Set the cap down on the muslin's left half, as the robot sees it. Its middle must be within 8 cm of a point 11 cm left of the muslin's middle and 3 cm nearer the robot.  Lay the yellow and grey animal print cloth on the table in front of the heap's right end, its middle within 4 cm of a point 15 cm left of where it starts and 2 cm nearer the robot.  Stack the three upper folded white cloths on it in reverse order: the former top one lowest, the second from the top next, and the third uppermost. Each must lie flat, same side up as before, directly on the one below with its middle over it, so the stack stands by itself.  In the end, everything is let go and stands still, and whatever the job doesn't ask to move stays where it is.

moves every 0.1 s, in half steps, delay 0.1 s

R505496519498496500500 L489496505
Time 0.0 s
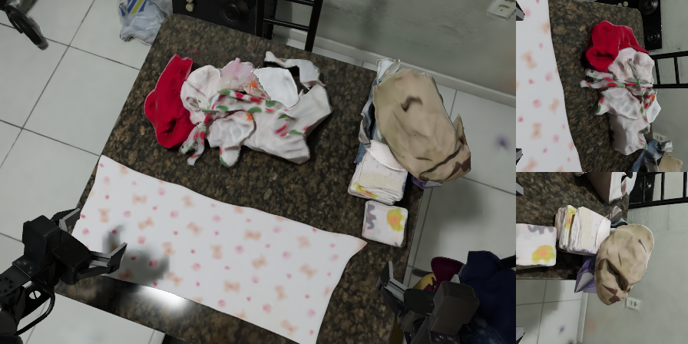C573 R573692265519556580598496480107e548688152 L431698284546560565582498443107e397664166

R510490541498494500500 L476490510
R521476579498488500500 L451482520e461488519
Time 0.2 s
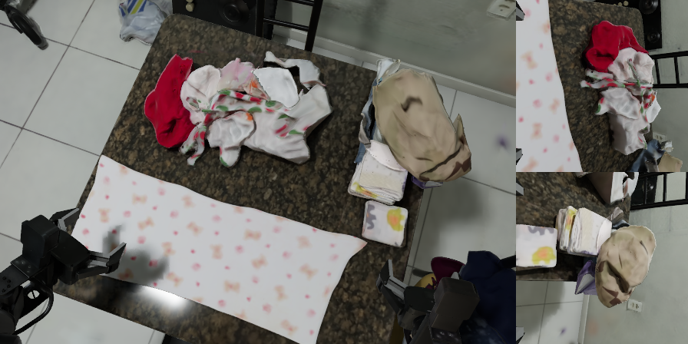C573 R573692267518558580598496481107e550689156 L430697284547560565582498443107e396664166

R523472606494482501500 L433476528e451482526
R531466624494478499500 L413474533
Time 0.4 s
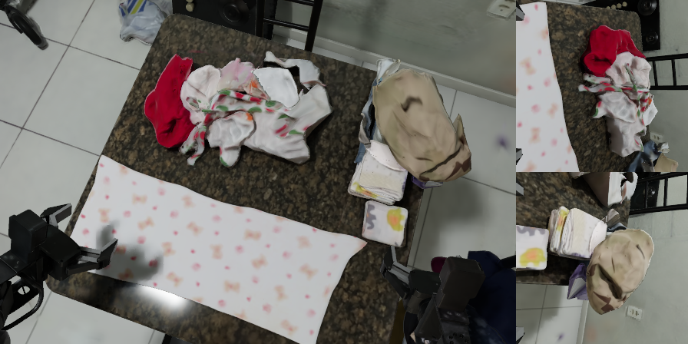C573 R574691275512559580599497487107e557690166 L425695286547560565582497443107e393663168

R544470625491476498500 L410470536
R551476630487470499500e646410614 L410466538
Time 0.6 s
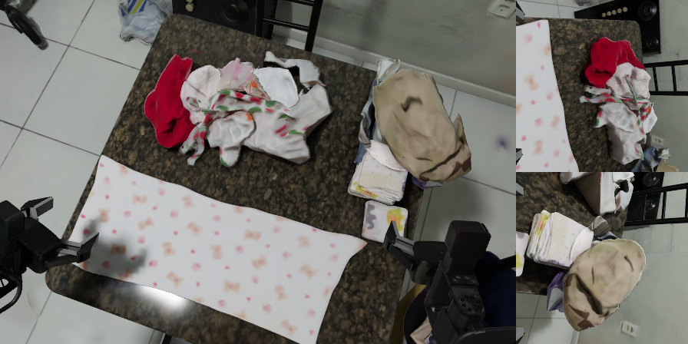C573 R576688287505562579600497496107e570686179 L417693289547560564582497442107e389662171

R537482631485464499500 L412466537
R537492613485466497500 L425472532e462484531
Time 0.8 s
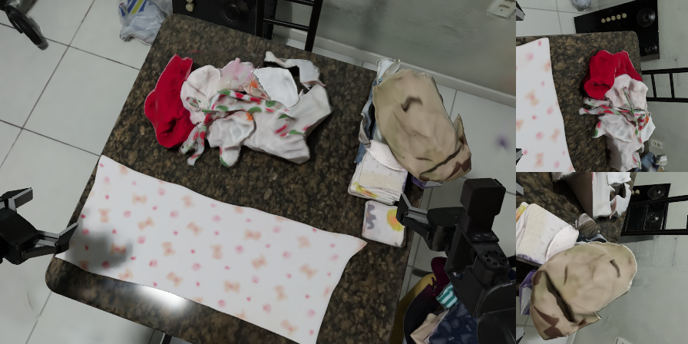C573 R580686300495565576600498508107e584677190 L409690293547561564582498442107e385662175

R531498597485468497500 L438476527e469484526
R525502572487476499500 L455484517
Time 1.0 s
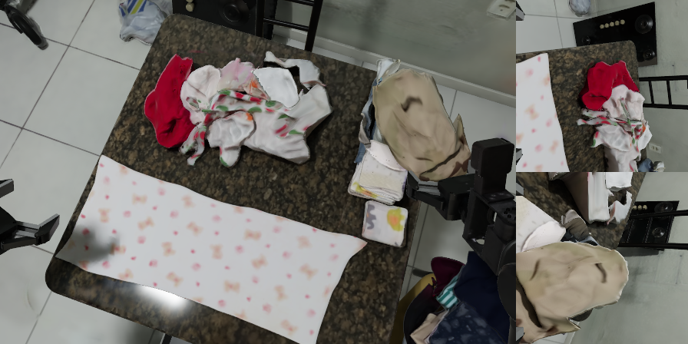C573 R582686311485569571598499521107e593666198 L402687296547560565582498443107e382661178

R522500550493484497500 L466488514
R510500524496492499500e515464521 L485492508
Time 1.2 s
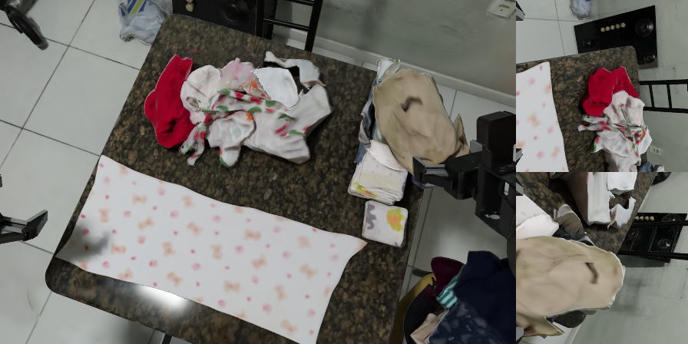C573 R584686319479571567595500530107e598657205 L397686298546561565582498443107e380659180

R506500507e510482506 L495496503
R504500501
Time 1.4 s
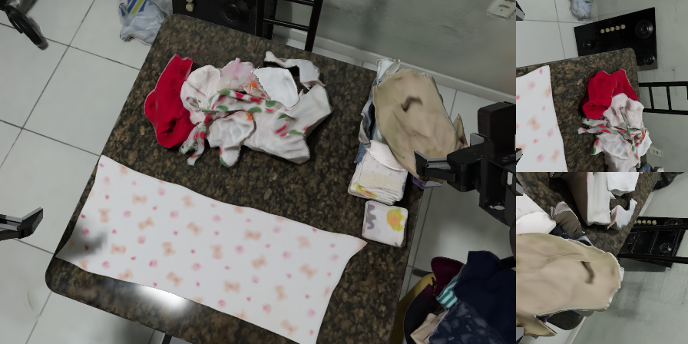C573 R585686320478572566595500531107e599655206 L396685298546561565582498443107e379659180

hold
hold
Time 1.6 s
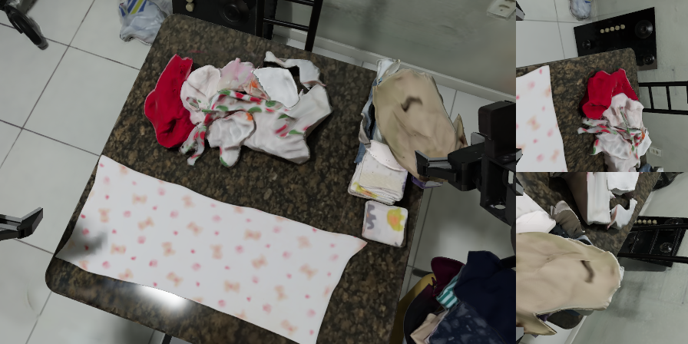C573 R585686320478572566595500531107e599655206 L396685298546561565582498443107e379659180

R503518514500496500493
R503536528500492500493
R503554538500488500485
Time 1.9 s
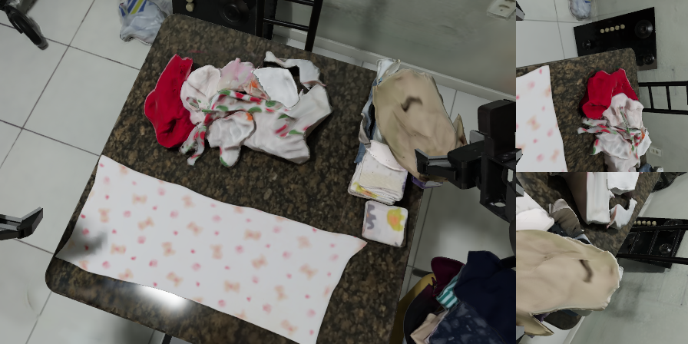C573 R586688322477572566594500533104e599654207 L396685298546561565582498443107e379659180

R500560545500484500489
R500556537498486499488
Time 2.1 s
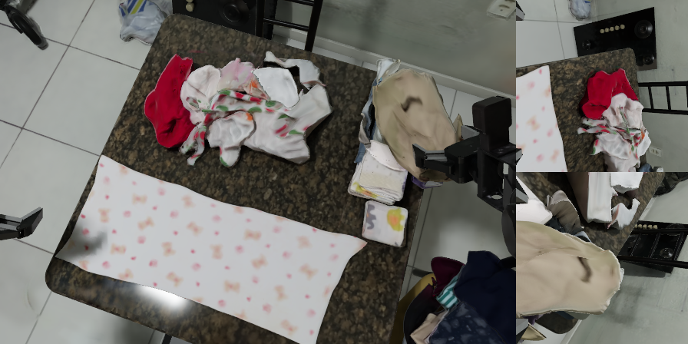C573 R586693326474571565593500537095e598654210 L396685298546560565582498443107e379659180

R499544531498490499493
R498520519500494500460
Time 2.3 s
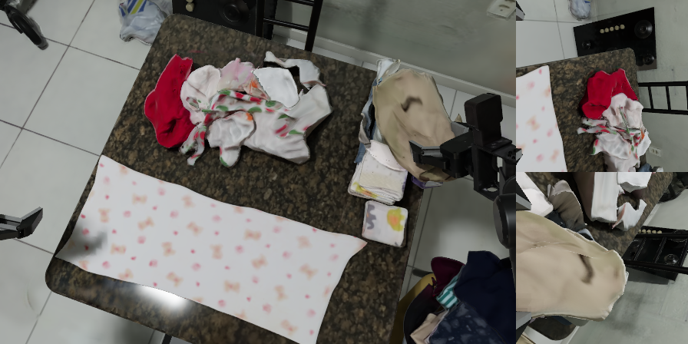C573 R586699330471572563591499542088e596653213 L396685298546560565582498443107e379659180

R497506507500498500460
R499498502500500500460
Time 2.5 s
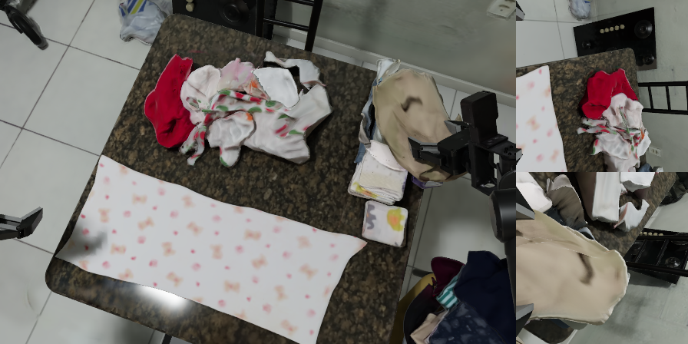C573 R586700331470572563590500543067e595653214 L396685298546560565582498443107e379659180

R498498500500500500478
R498480499500500500484
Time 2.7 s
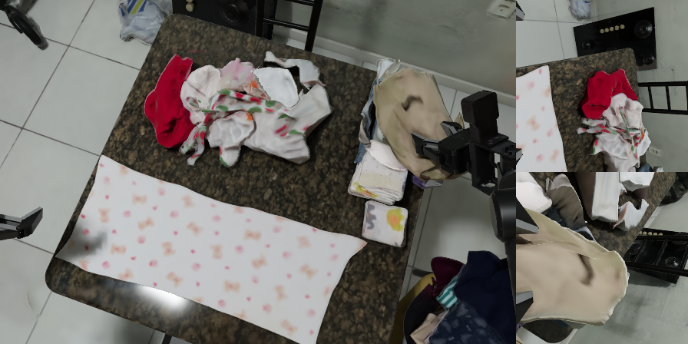C573 R586700331470572563590499543051e595653214 L396685298546560565582498443107e379659180

R495462497500500500486
R498450499502500500487
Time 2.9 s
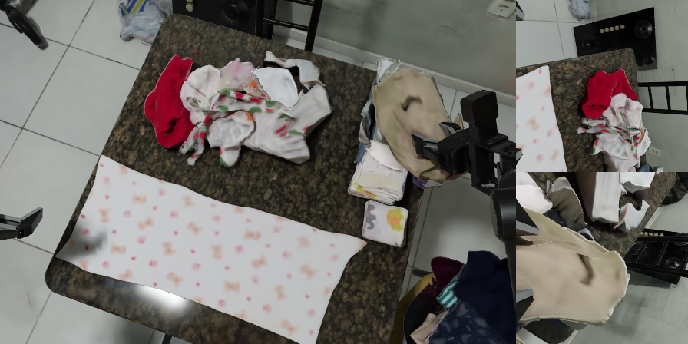C573 R586699330470573562590500543049e596653214 L396685298546560565582498443107e379659180

R500450500502500500487
R500470500
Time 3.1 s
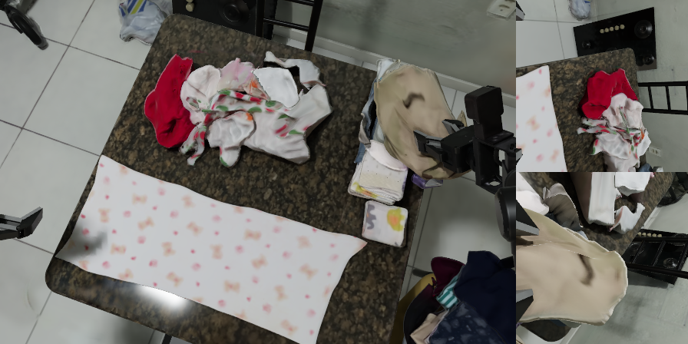C573 R585695330471573562590500543049e596651214 L396685298546560565582498443107e379659180

R500484502
R500494500
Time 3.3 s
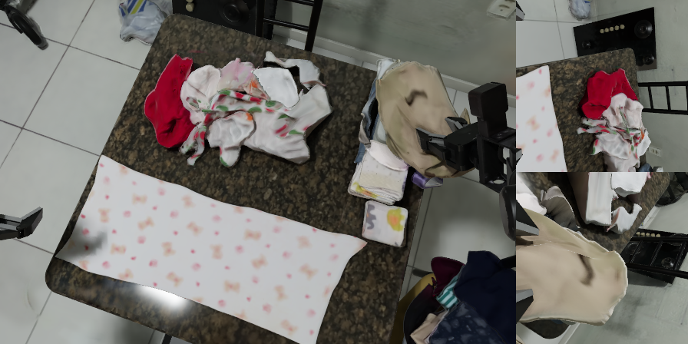C573 R585692330471572562590499543049e597651214 L396685298546560565582498443107e379659180

R500494500
R500494502
R500496502
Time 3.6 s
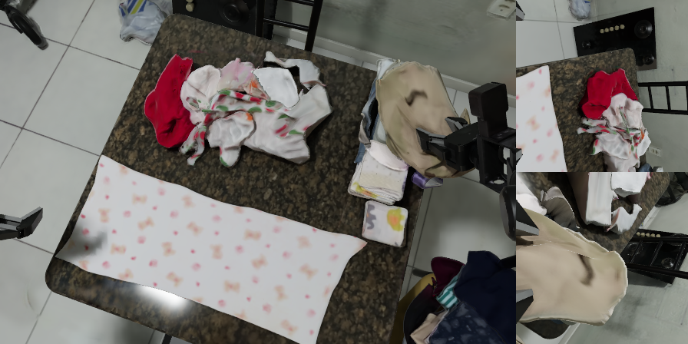C573 R585692330471572562590500543049e597650214 L396685298546560565582498443107e379659180

hold
hold
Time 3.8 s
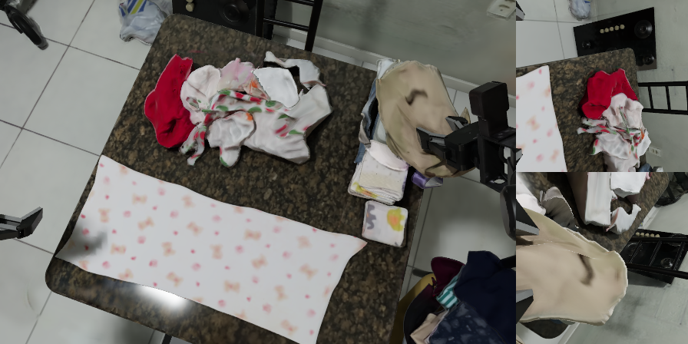C573 R585692330470572563590499543049e597650214 L396685298546560565582498443107e379659180

hold
R479500490
R457498483500498502490
R417498468
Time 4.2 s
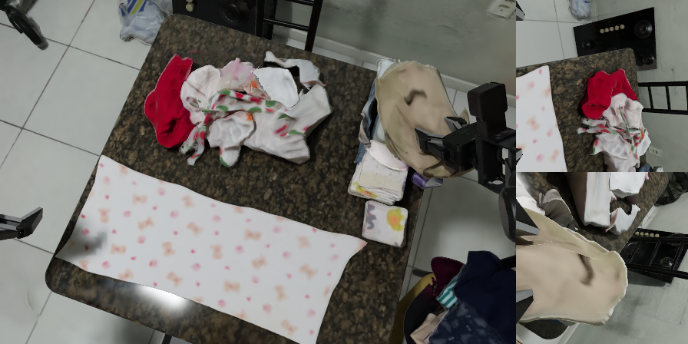C573 R583691329470572563590500543049e597651214 L396685298546560565582498443107e379659180

R393498457502496501490
R372496452504492501490
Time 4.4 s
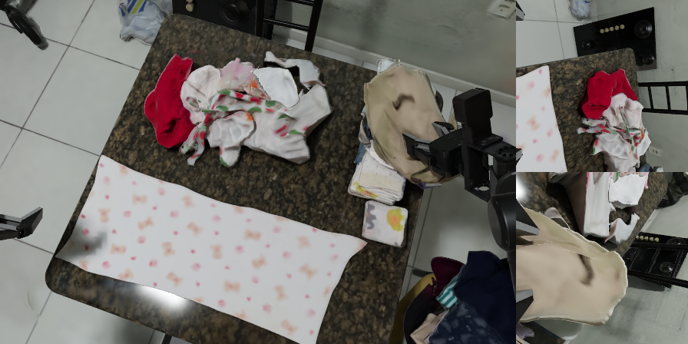C573 R572691325470572563590499544049e596655211 L396685298546560565582498443107e379659180

R369498451502492501490
R367496449503494503490
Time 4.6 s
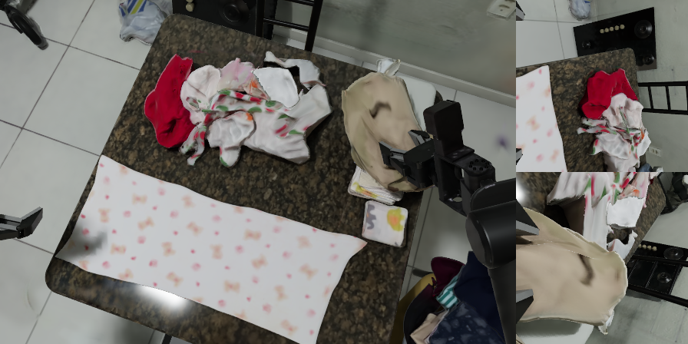C573 R563691321469571563589499545049e594659210 L396685298546560565582498443107e379659180

R369496451503494503490
R369498451501494504490
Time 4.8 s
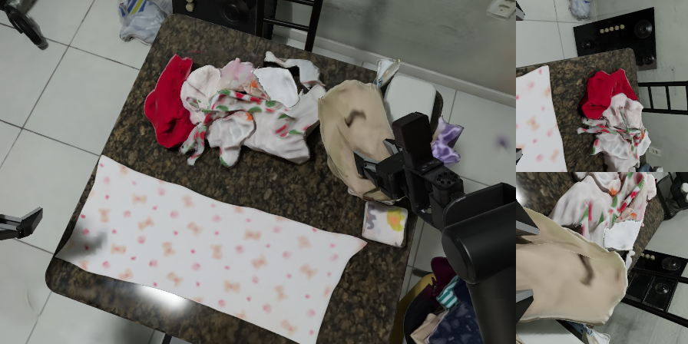C573 R550690316468570563589499546049e590664210 L396685298546560565582498443107e379659180

R369498451501494504490
R367502449501494504490
